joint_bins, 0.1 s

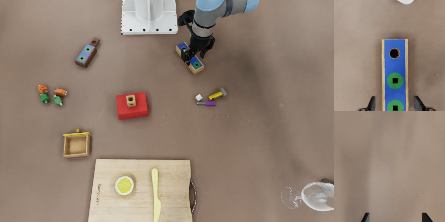R joints 85 -102 107 -95 127 -3, 393 -809 212, -6 -12 -99, 13 -99 11, 88. L joints -20 -112 -108 -95 -103 75, 294 181 44, 0 0 -100, -48 88 0, 69. Camera 848 10 803, -39 5 -92, 5 100 4

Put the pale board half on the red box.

128 128 128 128 128 128 255 128 128 129 127 128 128 199
